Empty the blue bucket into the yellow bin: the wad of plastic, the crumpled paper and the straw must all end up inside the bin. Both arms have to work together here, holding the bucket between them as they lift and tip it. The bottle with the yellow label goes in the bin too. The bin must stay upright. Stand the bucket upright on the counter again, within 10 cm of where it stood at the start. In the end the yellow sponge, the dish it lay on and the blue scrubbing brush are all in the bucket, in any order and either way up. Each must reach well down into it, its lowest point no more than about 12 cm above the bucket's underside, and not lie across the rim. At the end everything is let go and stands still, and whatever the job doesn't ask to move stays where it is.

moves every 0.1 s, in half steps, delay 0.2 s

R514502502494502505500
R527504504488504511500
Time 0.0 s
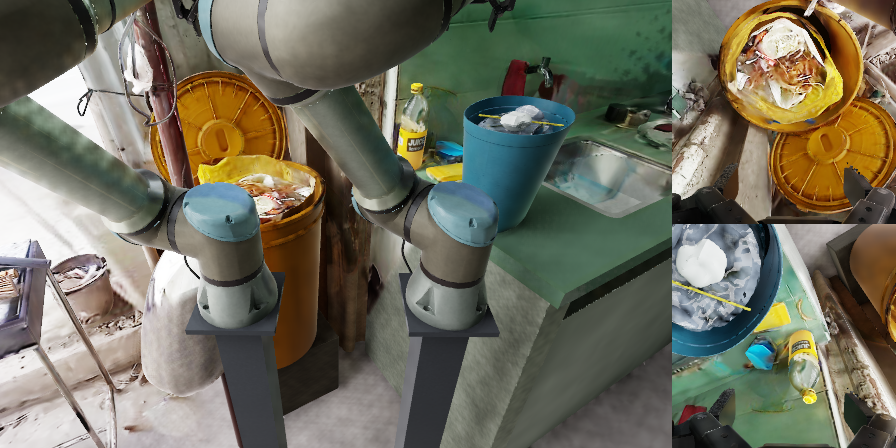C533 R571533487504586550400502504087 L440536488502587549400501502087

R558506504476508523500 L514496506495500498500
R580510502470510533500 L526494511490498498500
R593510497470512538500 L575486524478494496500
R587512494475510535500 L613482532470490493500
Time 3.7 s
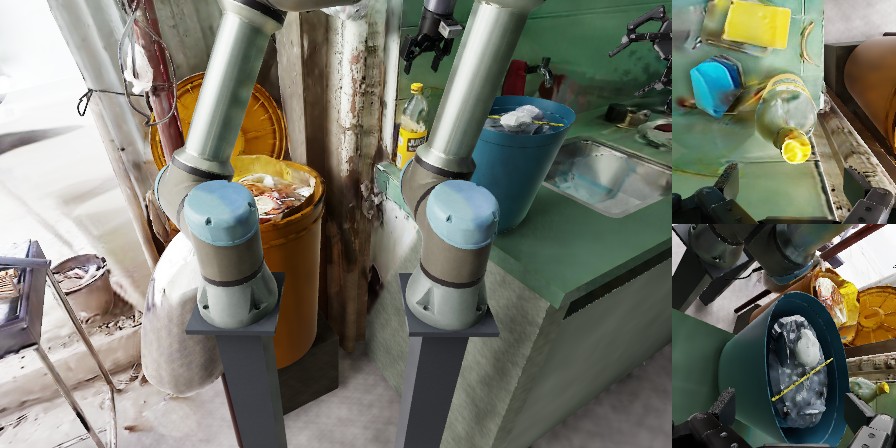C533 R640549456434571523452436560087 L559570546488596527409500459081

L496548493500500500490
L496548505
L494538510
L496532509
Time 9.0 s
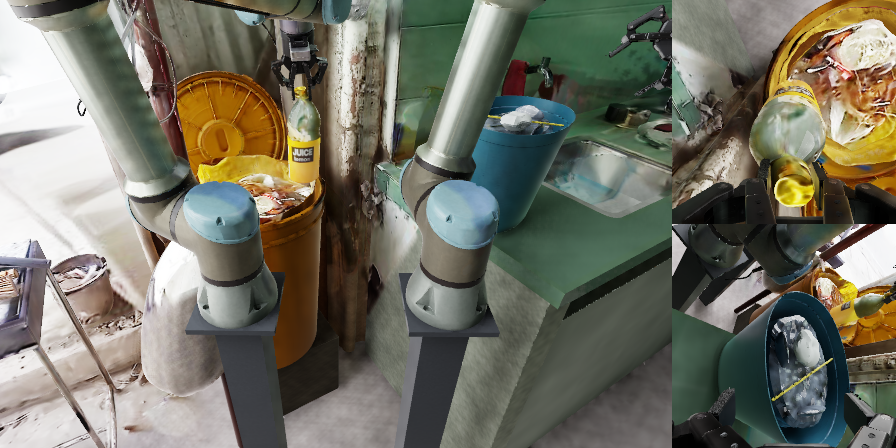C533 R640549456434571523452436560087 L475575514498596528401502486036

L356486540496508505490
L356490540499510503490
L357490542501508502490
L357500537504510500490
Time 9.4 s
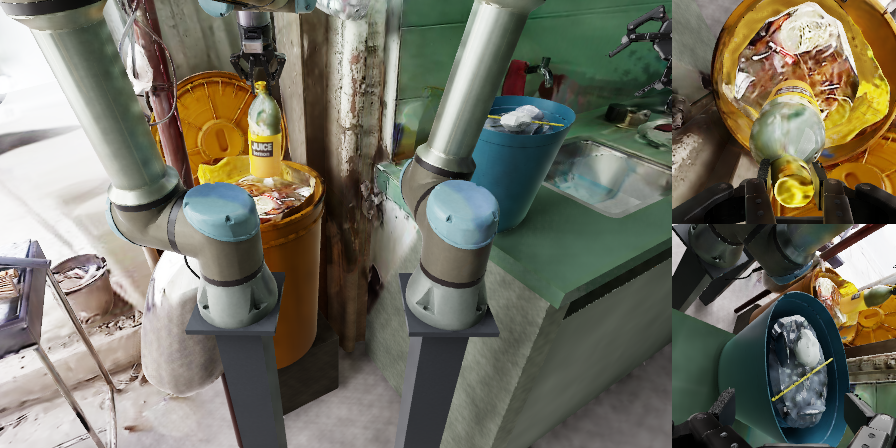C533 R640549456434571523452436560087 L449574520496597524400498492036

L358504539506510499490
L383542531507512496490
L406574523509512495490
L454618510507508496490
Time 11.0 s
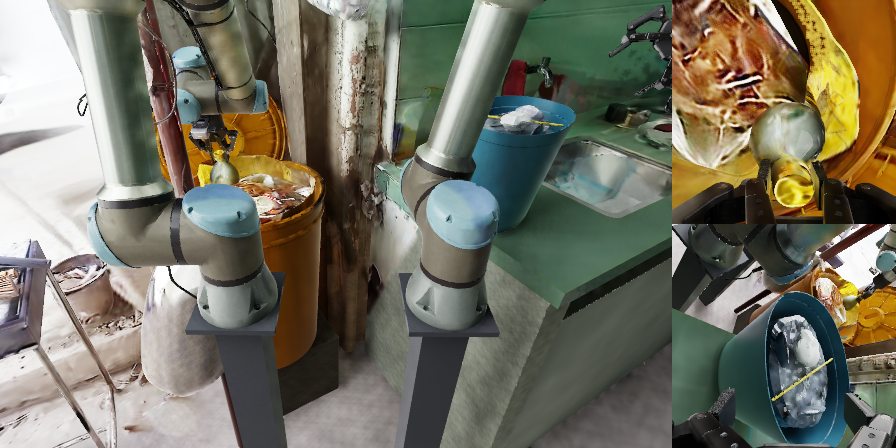C533 R640549456434571523452436560087 L414627529501596529400500502036

hold
L502498504
hold
hold
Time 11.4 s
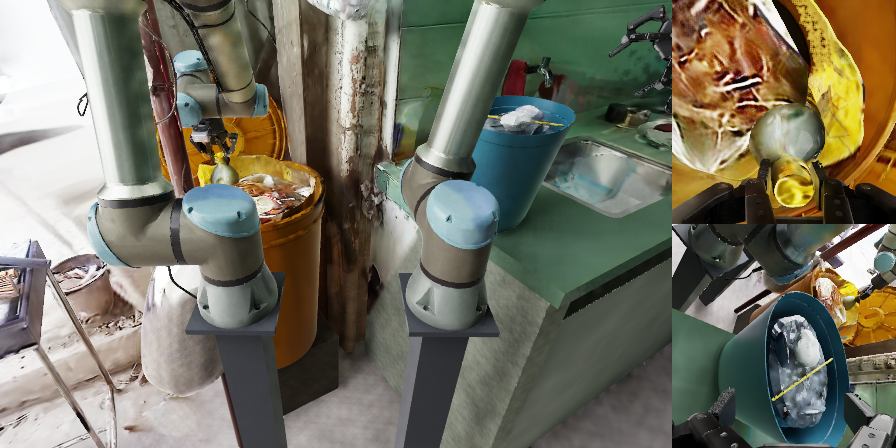C533 R640549456434571523452436560087 L414628529501596529400500502036

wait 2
L499498503500500500526
L498500501500500500526
L500500500500500500526
L499502498498500501520
L501502497498500501508
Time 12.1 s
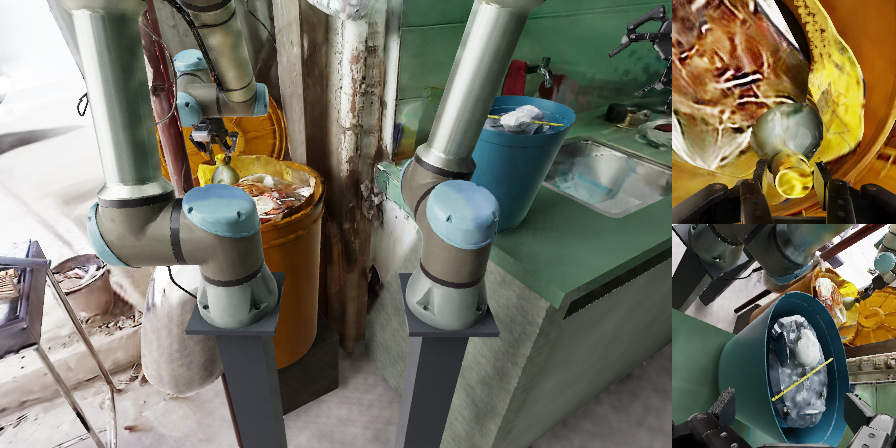C533 R640549456434571523452436560087 L414628529501595530400500502048

hold
hold
hold
hold
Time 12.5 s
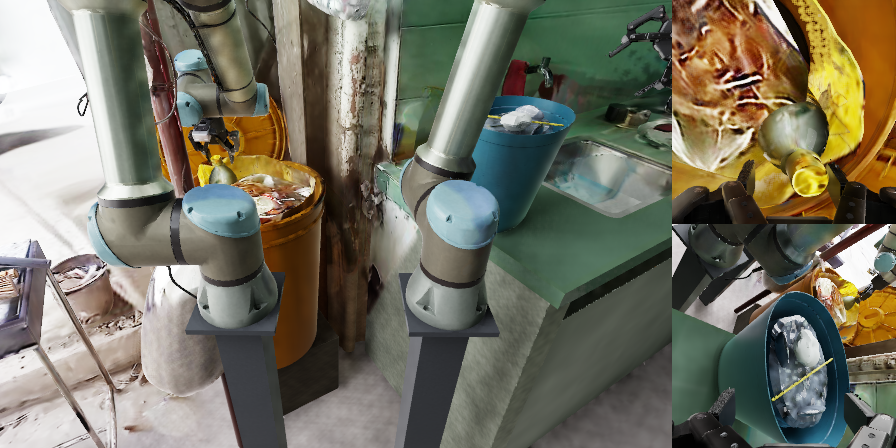C533 R640549456434571523452436560087 L414628529500596529400500502062

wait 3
L499484494
L499468489
L502432479498500501500
L508408471496502500500
R500500500500500500493 L546396463492504506500
R500500500500500500493 L582402458488506513500
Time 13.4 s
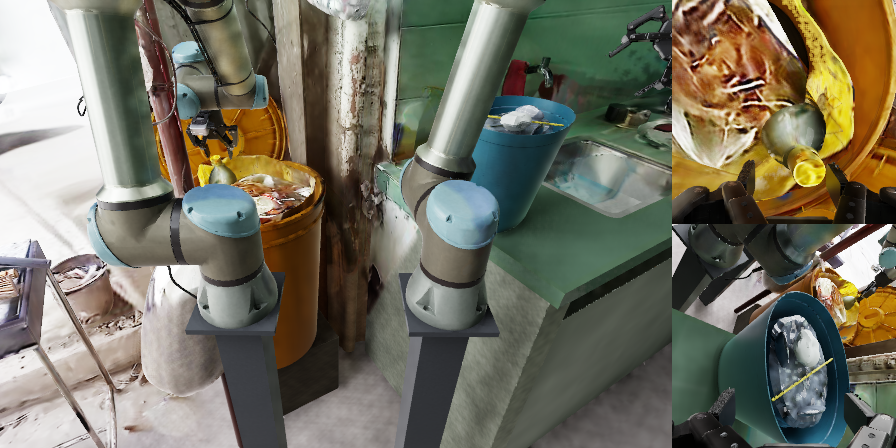C533 R640549456434571523452436560087 L415621526500596528400500502062

R500500500500500500487 L615418457489504517493
R500500500500500500493 L619426455490502516493
R500500500500500500488 L625436459492500515490
R500500500500500500494 L628438457491500514500
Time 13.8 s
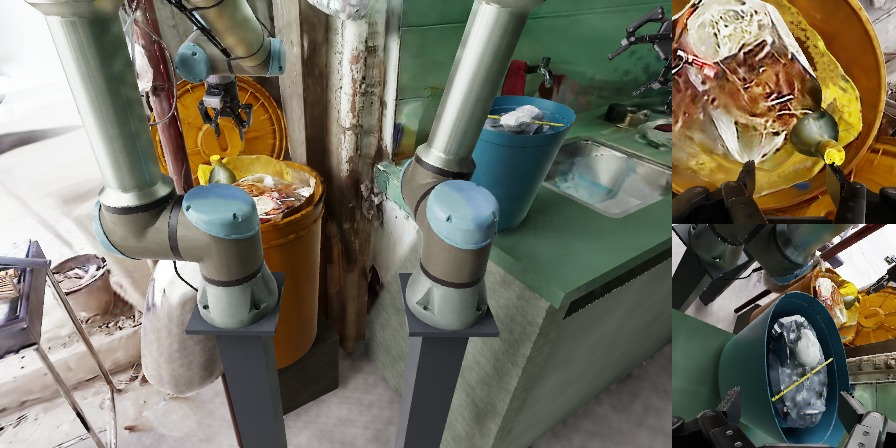C533 R640549456434571523452436560077 L429604518494597521400492505059

R500500500500500500489 L630442460492500511494
R500500500500500500494 L632442459491500509500
R501504497499502503489 L632446459489500505494
R502508495498502505494 L635446460488500504500
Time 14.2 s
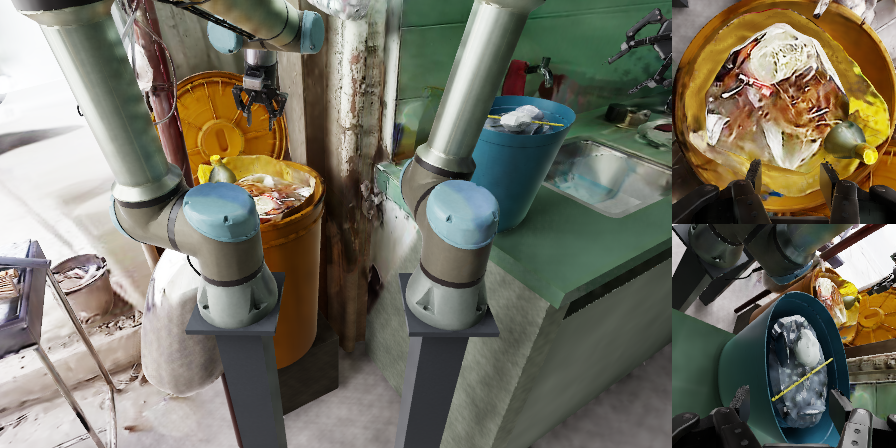C533 R640549456434571523452436560065 L453593510486598516401485506050

R504510487497504508489 L635448460487500500495
R509512482498506510495 L636448459487500500500
R513510478498508510489 L636450459483500497495
R516512478497508513494 L637452461482500496500
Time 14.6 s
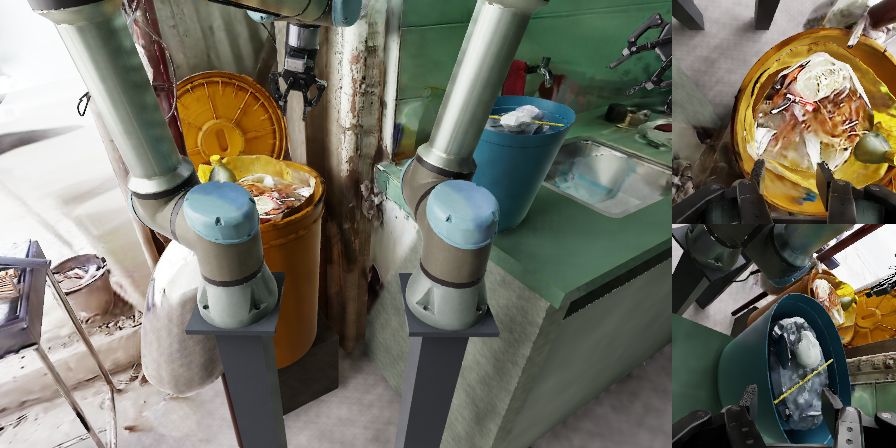C533 R640550454432569523454435561053 L477584503484598508402483507045

R514510479497506513489 L638452463480502492494
R514510479496504513494 L639452465479504490500
R509510482495502512492 L640452466474506489500
R508510485492500511500 L639452469471508488500
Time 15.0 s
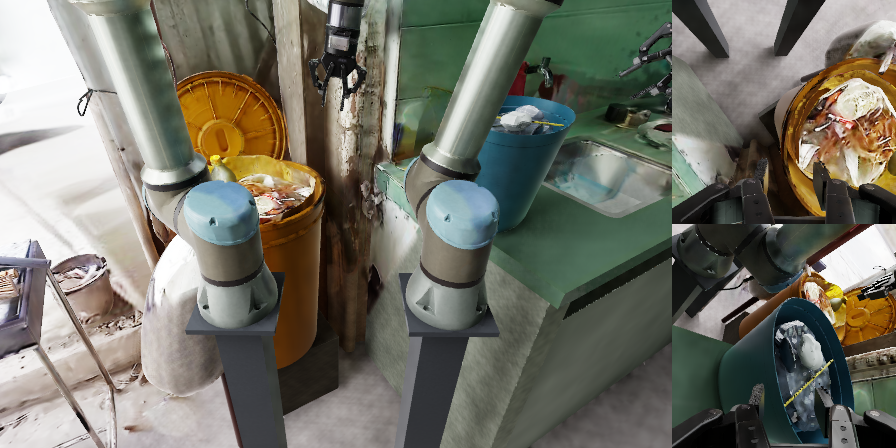C533 R643552450428564525462433564042 L502575496487599497401487510039

R501510493488494508500 L641454473469512487500
R496512500485490506500 L641456473466514486500
R484514513481484503500 L646458477461516486500
R478514518480482501500 L644460478458518488500
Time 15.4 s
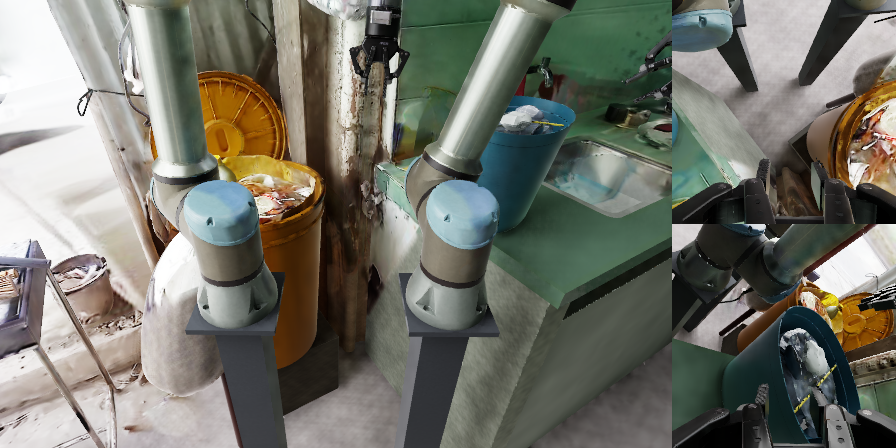C533 R643554448424561521465434567037 L527566490493598480401497517038

R470514529476476497500 L642466483456522489500
R464516534472472494500 L639470487454524490500
R460516541470470490500 L626480492455522492500
R462516540472472490500 L612486494459522494500
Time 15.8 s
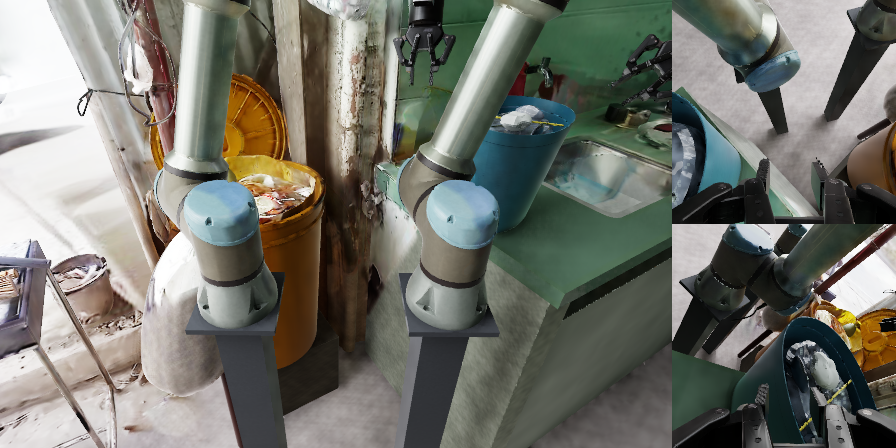C533 R639556451422563503457444570037 L552559486497589455404510527038

R464516539477474489500 L591500498462520497500
R465518538478474491500 L583508500465520498500
R471522531480478492500 L561528500470516499500
R477526525481482494500 L547544500473514500500
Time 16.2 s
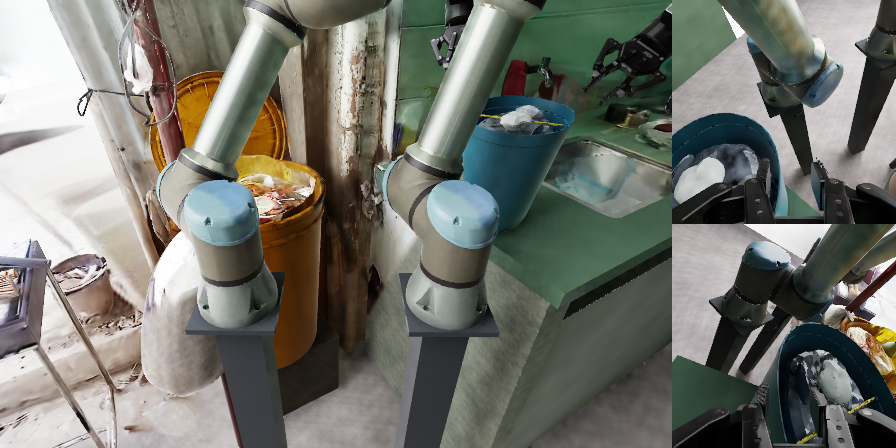C533 R632559458428566479441459569037 L572557485492575434409522536038

R488532513489490497500 L523550502485508501500
R496536506495496498500 L513544503493504499500
R500526500 L500524500
R500512500 L500508500
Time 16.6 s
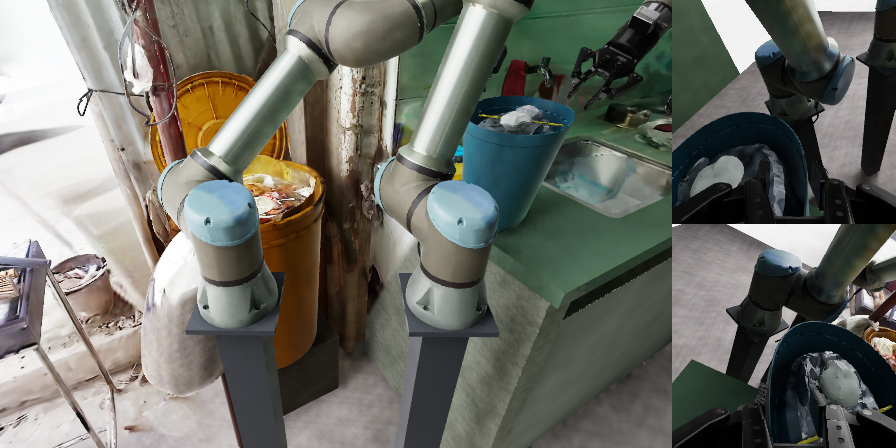C533 R628563462433566465433467567037 L579564485486565425412527539038

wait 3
R502508504 L502506504
R501514506500498500500 L501512506500502500500
R499530507 L503530505500504500500
R496542509498496501500 L503542505
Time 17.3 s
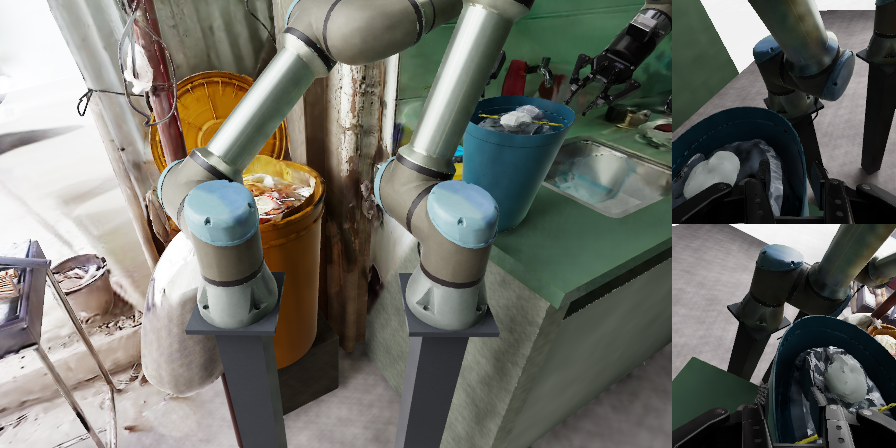C533 R628566462434566465433468567037 L580566485486565425412527540038

R496548506 L505550502
R495546507 L504546500
R495538503 L504536498
R496530505 L503526496
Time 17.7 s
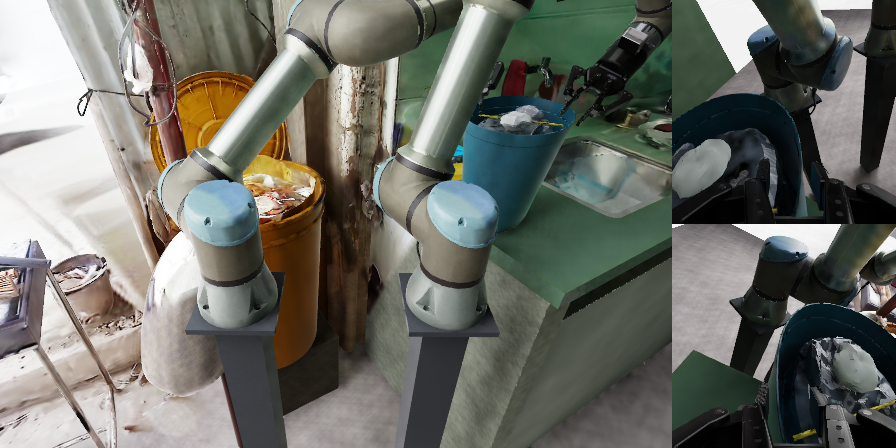C533 R628573464434566464432468566037 L580573486485565425413527541038

R498518501 L504514498
R499512503 L502510499
R498506501501500502463 L502504499500502500461
R498504501501500502463 L500504500500502500461
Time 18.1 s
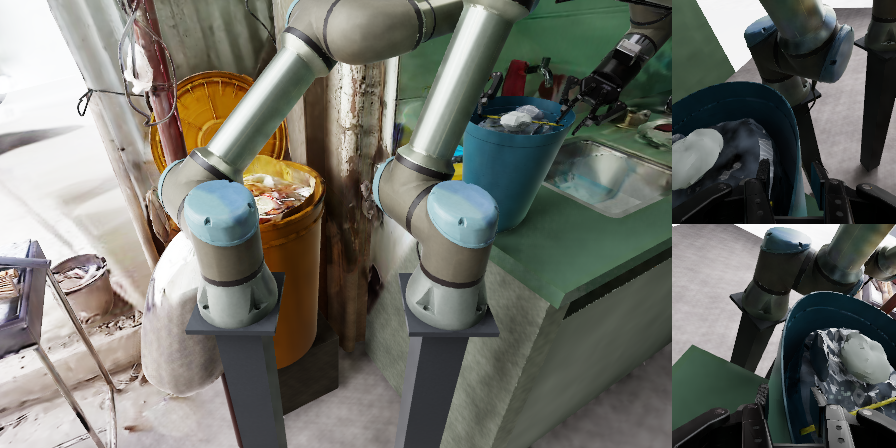C533 R627578464434566463432468566037 L581578485485565425413527541038

R500502500501500502466 L500502500500502500463
R500502500500500500483 L501504502500500500478
R496502502501500502488 L504502498500498500488
R496502502500500500488 L504502498500498500488
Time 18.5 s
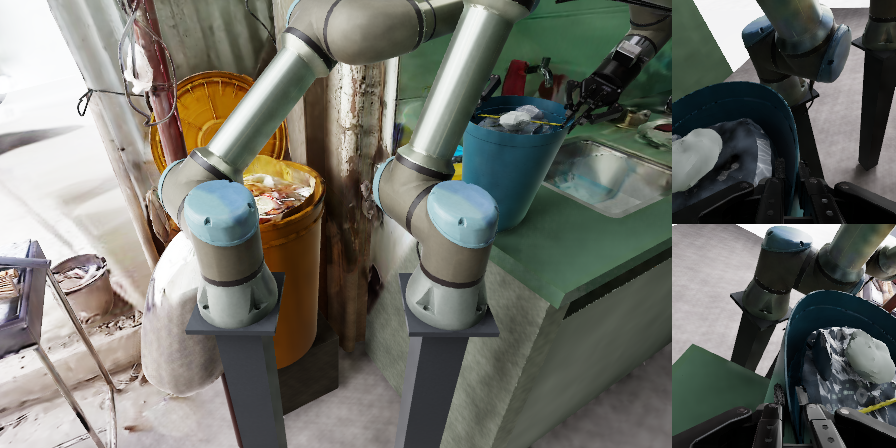C533 R628578464434566464432468566011 L580578486484565426413527542012

R496500502501500502488 L504502498500498500488
L504500500
L504500500
L504500500
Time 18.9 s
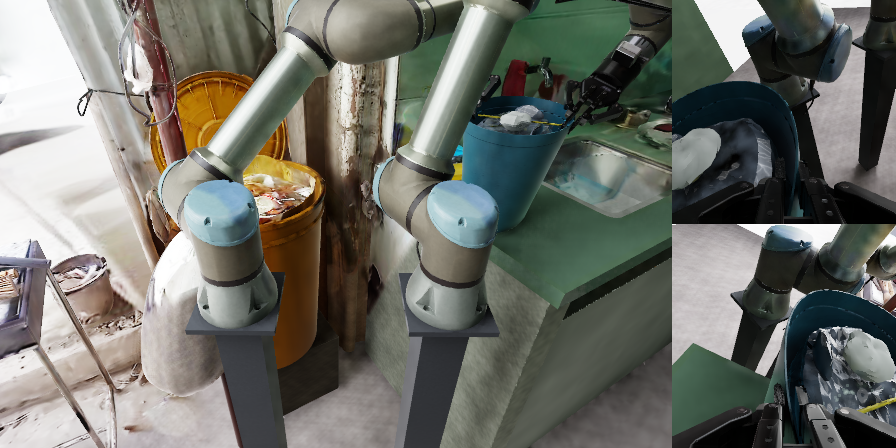C533 R628578464434566464432468566011 L580578486484565426413527542012

L504502500
L504502500
L504502500
L504502500
L504502500
L504502500
L504502500
L504502500
L504502500
L504502500
L504502500
L504502500
L504502500
L504502500
R496492502 L504492498
R496482502 L502484499
R487464502500498500490 L493464495499496498490
R481452503500494500490 L483452493499494498490
R470458502500488500490 L467458479500488500490
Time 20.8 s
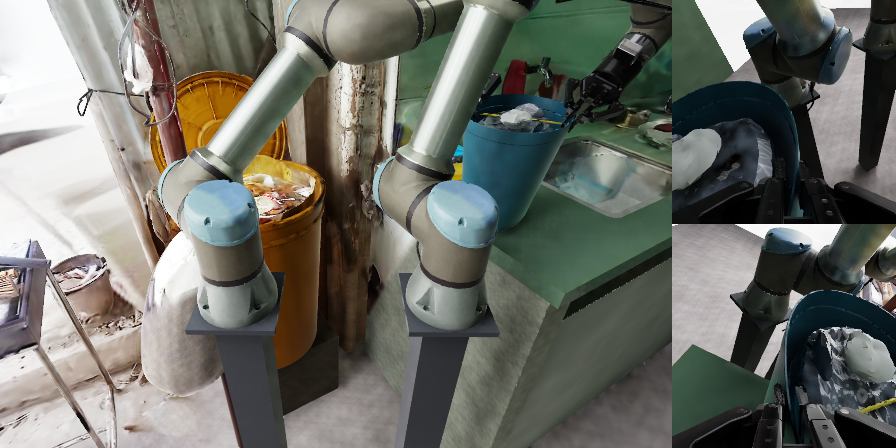C533 R628576464434566464432468565011 L580576485484565426413527542012

R467472501501482502490 L458472470500482500490
R455486500503476501490 L442486458502476499490
R448492500503472501490 L436490454502472499490
R436498499503470501490 L423496447504468500490
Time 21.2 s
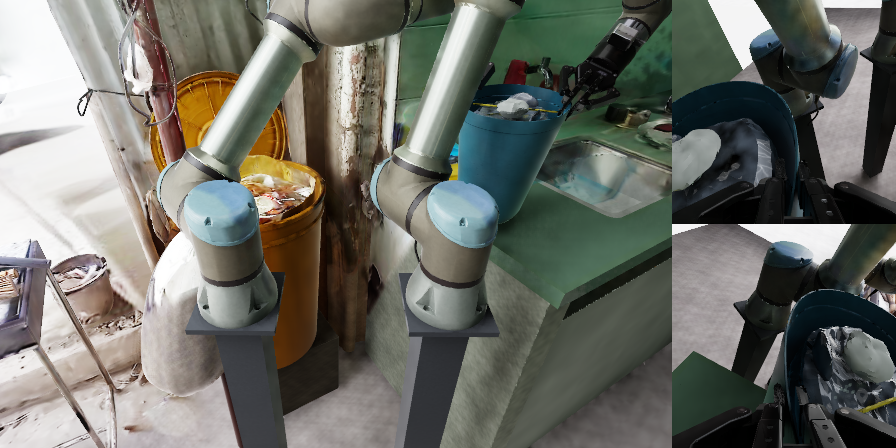C533 R623570464438566458426468560012 L574570481490565425410527535011

R430500500503468501490 L419498443504466500490
R418502497505466502490 L409500437504464500490
R412504496507464501490 L405500432505464502490
R402506492508464503490 L399502430505464502490
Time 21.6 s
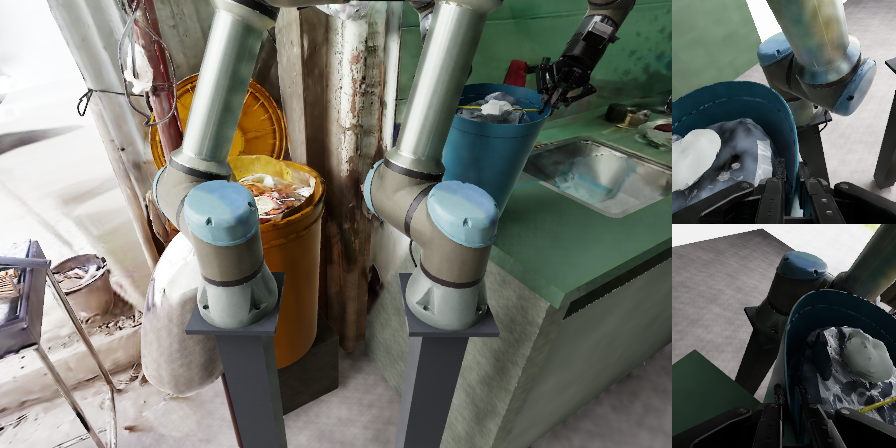C533 R612570464446567449417467544012 L560569472505567426405526517011

R397508492508466503490 L397502431508466503490
R390510491508470503490 L392504438508470503490
R386510493508472503490 L389506445508472503490
R388510497508480503490 L390506462508480503490
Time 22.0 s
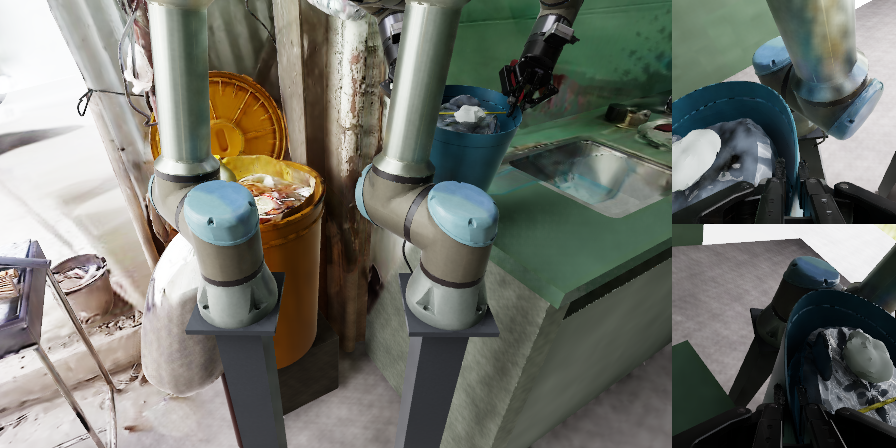C533 R594571463457569441410464523012 L542570459520570432403525498011

R392510499509486504490 L395506475509486504490
R412508504508494503490 L412502496507494505490
R425506507506496504490 L425502503507496505490
R451502509 L451500509
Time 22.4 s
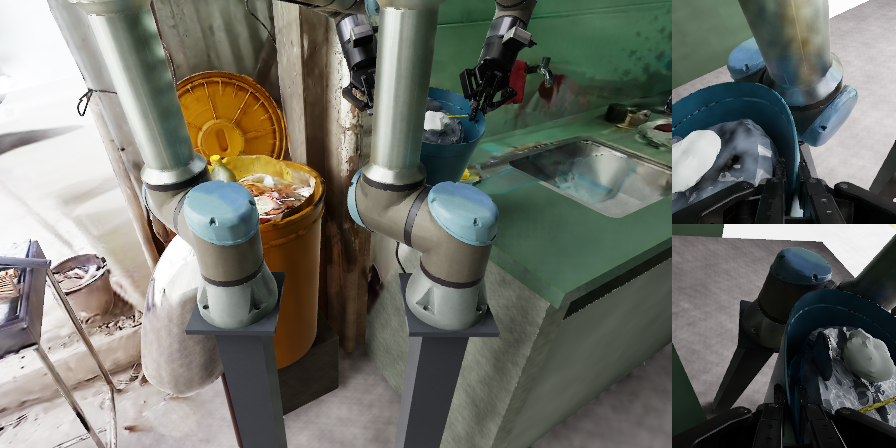C533 R574572462463571440408461510012 L523571452526574438404524488011

R465502507504500503490 L463500508
R484500504 L483500506
R494500501 L490500503
hold
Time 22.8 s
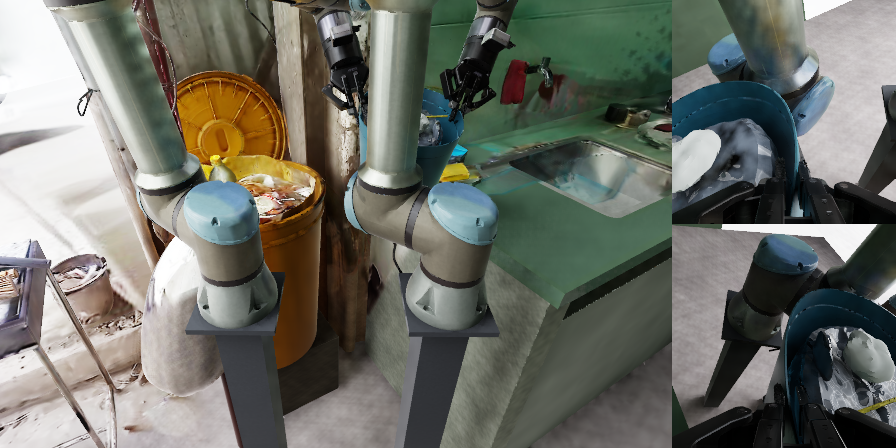C533 R565573463463572442409460508011 L514571453526576440403523487011

hold
R493500504 L493500504503500501490
R487500505503500501490 L485500506
R470502511 L468500512505500502490
R459502512505500502490 L458498515505500502490
R441502521508500503490 L439498522507500505490
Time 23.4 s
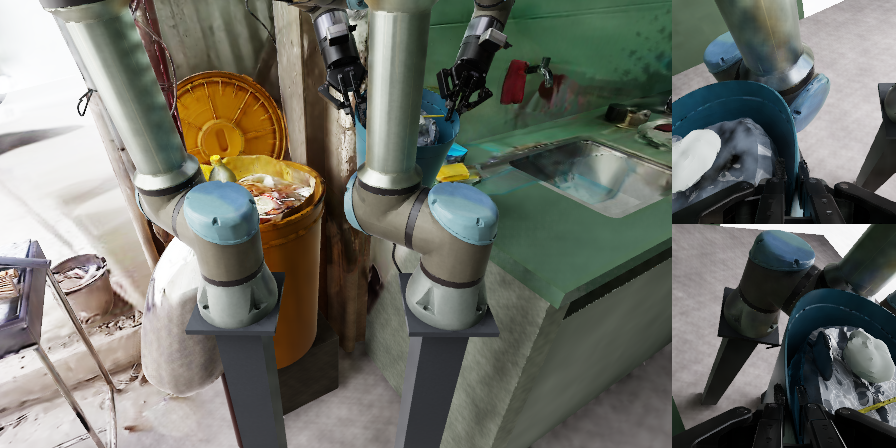C533 R563573464462573443409459508011 L512571454525577441403523488011

R431502524510502506490 L431496528509502504490
R416502534513504507490 L415496539513502507490
R409504538513504507490 L408496545514504506490
R405502542514504506490 L402494550515504508490
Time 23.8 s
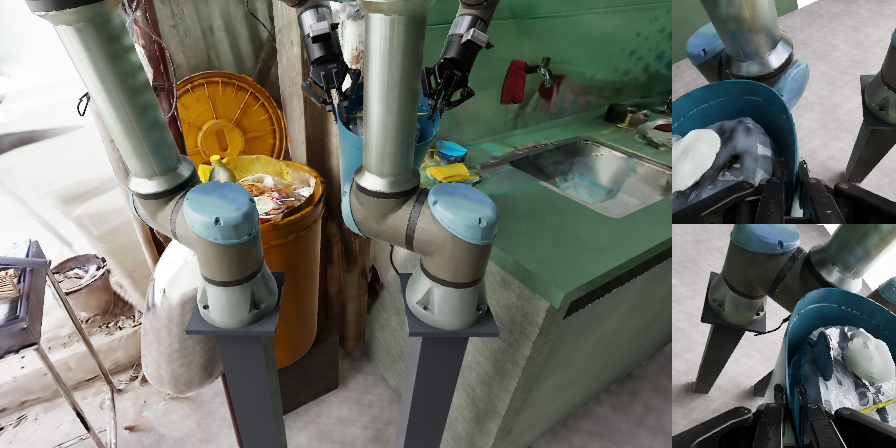C533 R552573468460575447410457507011 L501570458523580445403521489011

R406502544514504506490 L403494552514504506490
R405502547517506507490 L405494556515504508490
R406504548517506507490 L405494556515504508490
R407504550517506507490 L406494557517506507490
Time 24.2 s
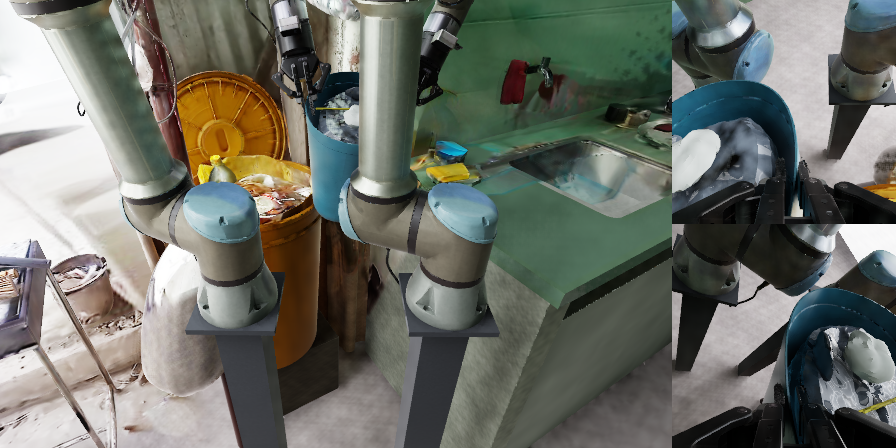C533 R535574475456577455412452505011 L484570466518586452402517494011

R407504550517504507490 L406494557519506506490
R407506552518504509490 L407496559520506508490
R407508552520506508490 L406496562521504510490
R406510553521506510490 L407498564522504509490
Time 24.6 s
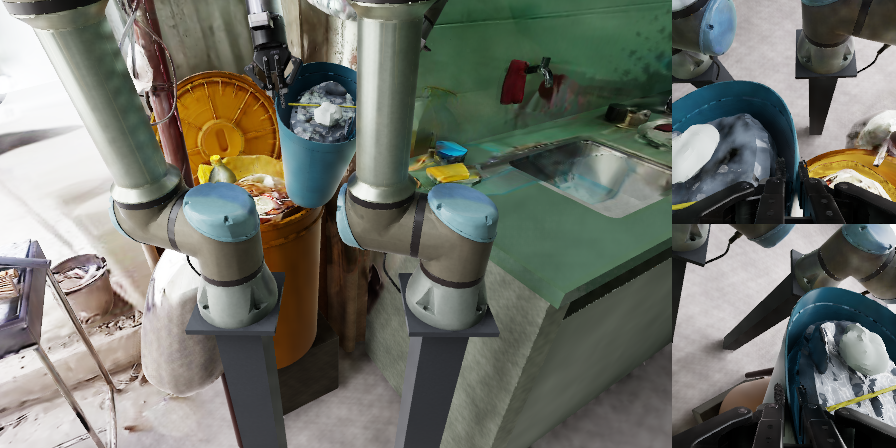C533 R518574484451580465414448502011 L467569476513591461401513499011

R407510555522506509490 L407500564524506508490
R408514558525504510490 L409502564528506510490
R411520559530506510490 L412504565531506511490
R420534559539504514490 L425516556539502514490
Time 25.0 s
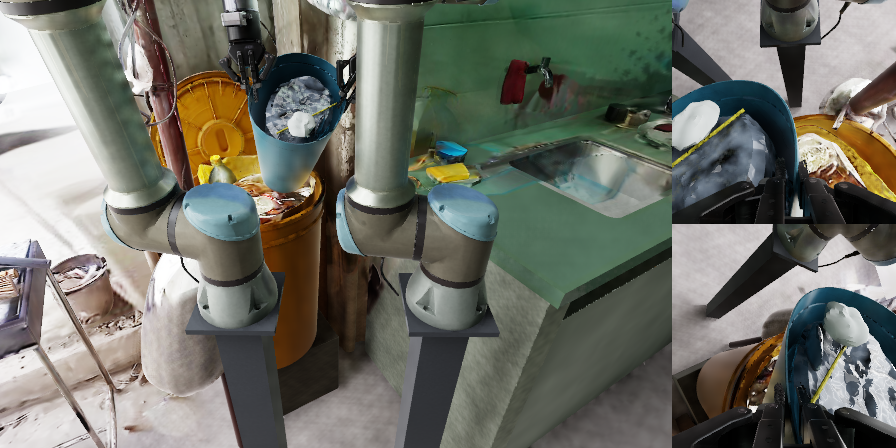C533 R502576494445581478418444497011 L451569487506596474400508504011

R430544556545500517490 L433526545546500515490
R449554544548496518490 L457536522551496516490
R462556535549494517490 L471540508551494516490
R478558523549492517490 L489542492550492519490
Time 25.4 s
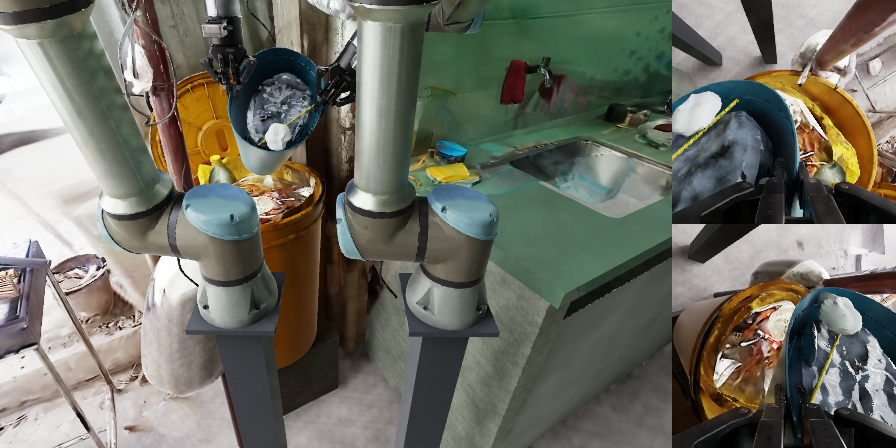C533 R488582505438578499423439484011 L437572497498600499400498506011

R485554519550492519490 L496540488550490519490
R490542516549492520490 L503530485550492519490
R491534518549492520490 L504524487550492519490
R489510526549494520490 L501502497550496519490
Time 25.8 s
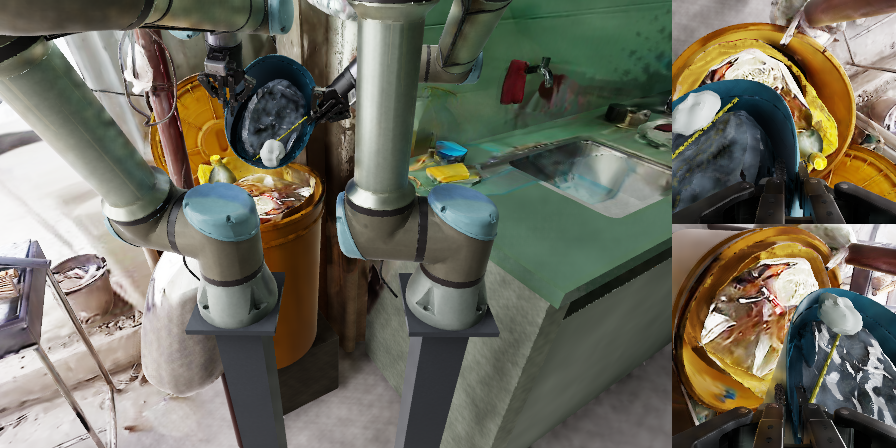C533 R483592510429568520431439461011 L435580495485594529401485499011

R486496530549498522490 L496488506550498519490
R479466538547502521490 L488460520549502520490
R475452540544504520490 L482448527546502519490
R467434546543504518490 L474432536545504517490
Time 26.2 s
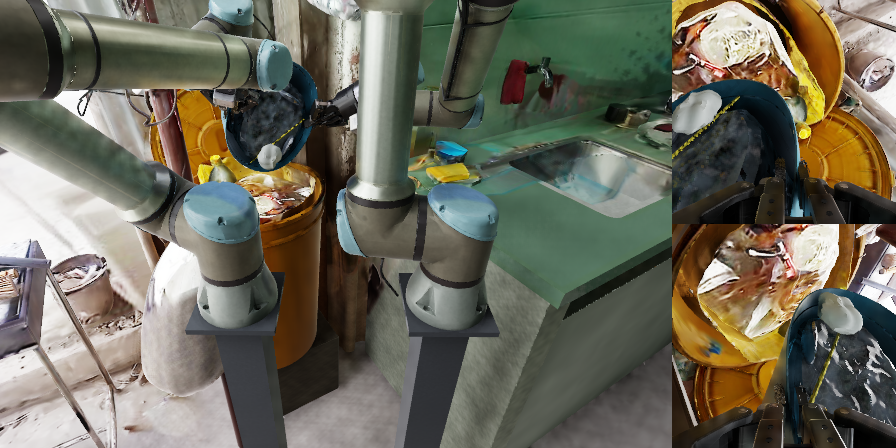C533 R481593515421549536440446441011 L435580495473578556404474490011

R466428549543504518490 L470428538544504516490
R464424552543504518490 L469428541545504517490
R467426553543502518490 L473430539545502517490
R470438551540500516490 L477444534542502517490
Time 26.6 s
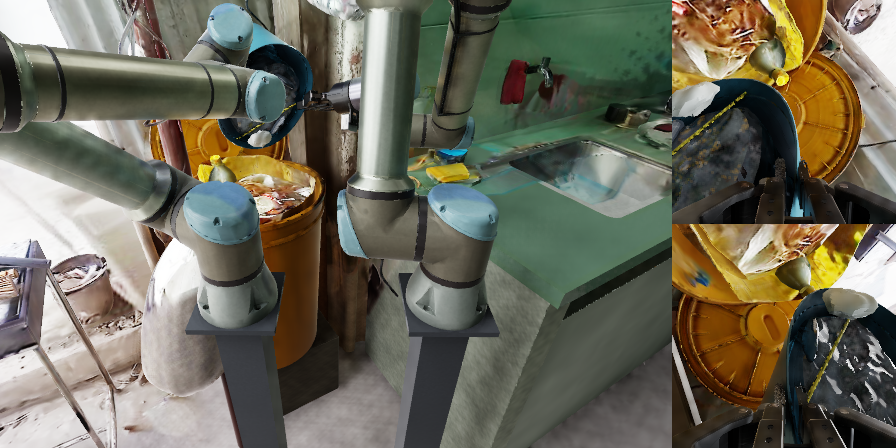C533 R476581523418527550443458429010 L430569501468556576407468484012

R475446547537500515490 L482452531537500515490
R481458541531500511490 L487464527531498513490
R483462538531498511490 L490468525529498512490
R487468531525498510490 L493476522525498510490
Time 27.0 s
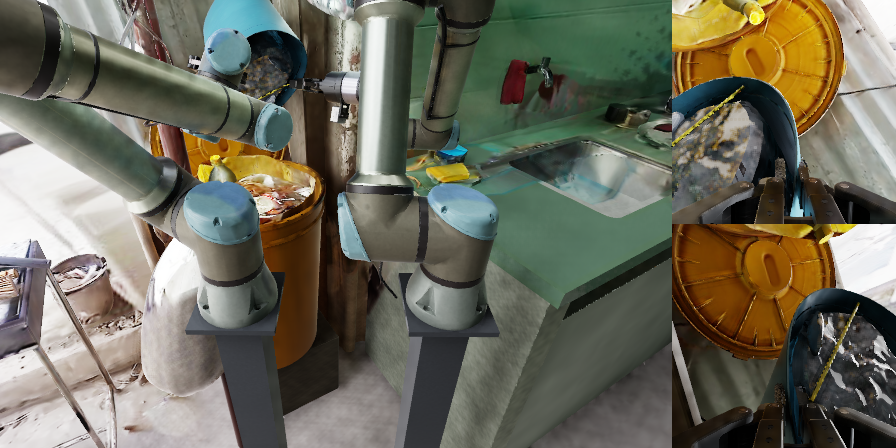C533 R471570532416506554446471421010 L426558507464531588410464476012

R488474529522498509490 L495480521522498509490
R491480522517498507490 L497484515517498507490
R493484522514498506490 L498486514514498506490
R494490514509498504490 L498490510509500504490
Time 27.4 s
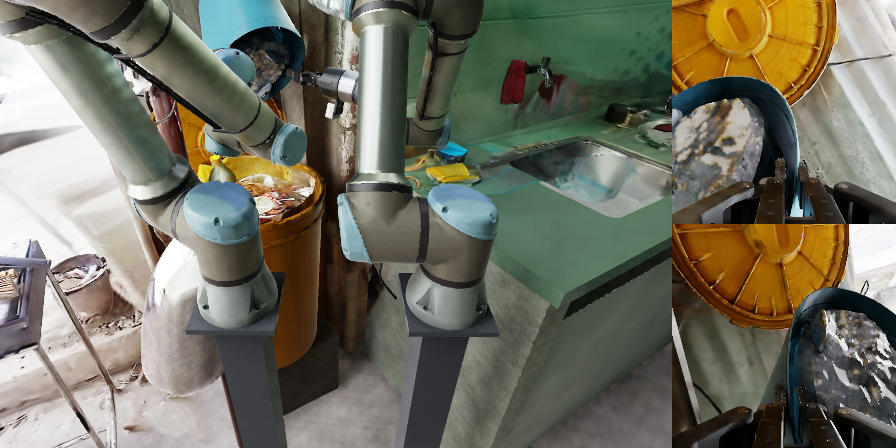C533 R469564538416492554448481417010 L425554511461515591413462469011

R495492512506498504490 L497494508508500503490
R496496505 L498496505
L500498504
hold
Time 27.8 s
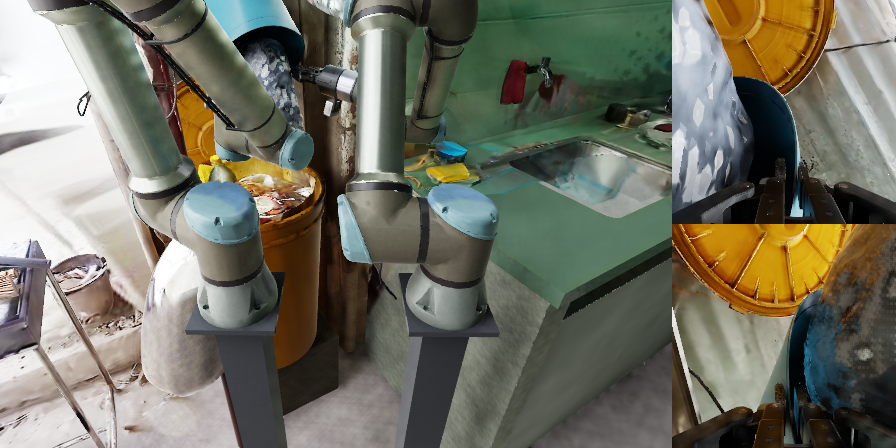C533 R468561540416487552450485415010 L425552513461508592414462466011

hold
hold
hold
hold
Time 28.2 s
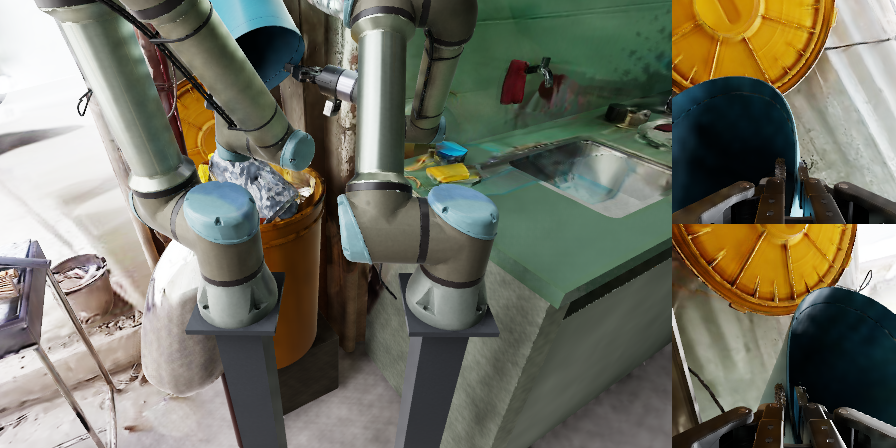C533 R468561541416487552450485415010 L424552513461507592414462466011

hold
hold
hold
R501500497499500498490 L503498496497500499490
